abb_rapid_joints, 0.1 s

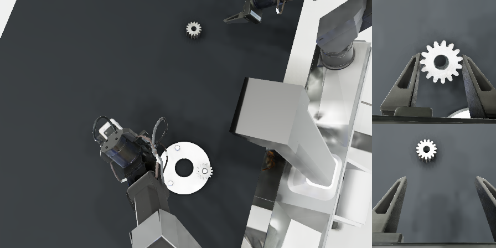R joints 4 51 -22 -10 1 -6, 270 -313 135, 71 8 -70, 15 -99 3, 74. L joints -37 106 -75 1 15 5, 419 79 54, 48 -28 -83, -51 -86 0, 42. Camera 249 129 905, 5 -16 -99, -96 -29 0
T_ROB_R: MoveAbsJ [3.7,50.5,-22.5,-9.8,0.7,-6.0], vmax, fine, tool0;
T_ROB_R: g_MoveTo 73.9;
T_ROB_L: MoveAbsJ [-37.4,105.9,-74.6,1.1,14.7,5.4], vmax, fine, tool0;
T_ROB_L: g_MoveTo 41.9;

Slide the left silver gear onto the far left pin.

T_ROB_R: MoveAbsJ [6.0,69.0,-29.0,-14.5,3.3,-10.4], vmax, fine, tool0;
T_ROB_R: g_MoveTo 65.7;
T_ROB_L: MoveAbsJ [-40.0,95.8,-57.9,-6.3,16.3,5.1], vmax, fine, tool0;
T_ROB_L: g_MoveTo 32.1;
